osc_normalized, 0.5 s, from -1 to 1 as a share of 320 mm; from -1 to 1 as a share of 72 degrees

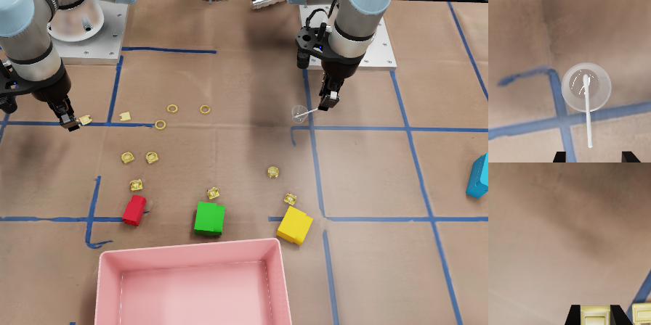R 359 -304 74, 0 1 -100, -89 -46 0, 21. L 294 256 84, 0 -3 -100, -98 18 0, 36. Camera 866 16 804, -49 6 -87, 2 100 6

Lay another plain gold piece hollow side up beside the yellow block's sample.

[0.227, 0.270, 0.037, -0.001, 0.004, 0.227, 0.75, 0.000, 0.000, 0.000, 0.000, 0.000, 0.000, 0.17]
